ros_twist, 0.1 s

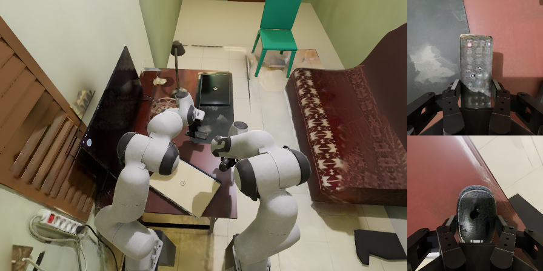R 448 -150 79, -10 11 -99, -58 -81 -3, 57. L 630 53 109, -4 -17 -98, -98 22 0, 45. Camera -135 -46 1211, 56 3 -83, 5 -100 -1

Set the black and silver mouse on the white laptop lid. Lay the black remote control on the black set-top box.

right_twist: {linear: {x: -0.001, y: -0.001, z: 0.016}, angular: {x: 0.00, y: -0.05, z: 0.01}}
right_gripper: {position: 0.017}
left_twist: {linear: {x: -0.028, y: 0.027, z: 0.007}, angular: {x: 0.00, y: 0.00, z: 0.00}}
left_gripper: {position: 0.005}
